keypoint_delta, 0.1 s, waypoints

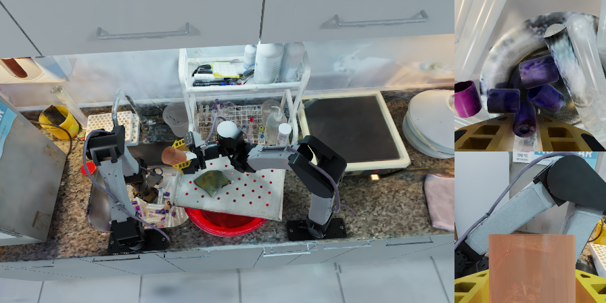R -173 732 383, -97 0 -23, -23 -9 97, 50. L -375 1165 408, -1 100 -1, 89 0 -45, 14. Camera 967, -2 88 48, 100 2 0

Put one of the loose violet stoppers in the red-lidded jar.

R500500500495499520505502480 L488420517492499542503495534
